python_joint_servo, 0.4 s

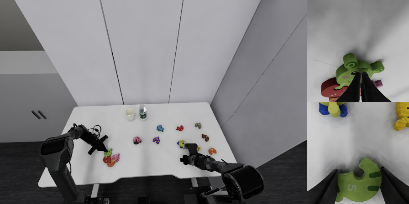R joints 16 85 -17 -48 11 63, 226 -273 13, 40 -2 -92, -5 -100 0, 49. L joints 13 117 -65 -31 65 -9, 303 270 27, -19 -51 -84, 67 -69 27, 0. Camera -81 -15 880, 69 -4 -72, -5 -100 1
right.servo_j([0.275, 1.487, -0.298, -0.844, 0.192, 1.104])
right.gripper.move(0.049)
left.servo_j([0.228, 2.045, -1.130, -0.538, 1.131, -0.158])
left.gripper.move(0.000)

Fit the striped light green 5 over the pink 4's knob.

right.servo_j([0.275, 1.348, -0.260, -0.850, 0.193, 1.111])
right.gripper.move(0.038)
left.servo_j([0.224, 2.052, -1.127, -0.530, 1.121, -0.160])
